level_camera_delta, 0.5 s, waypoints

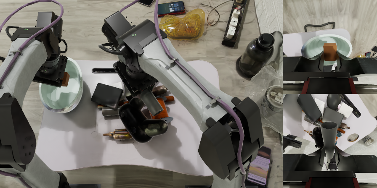R -26 677 288, -9 99 13, 84 0 54, 34. L -299 741 362, -40 91 10, 13 -5 99, 40. Camera 833, -4 92 38, 100 5 0

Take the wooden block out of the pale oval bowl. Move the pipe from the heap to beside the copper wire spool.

R640514416493497494466 L589444531494542500460
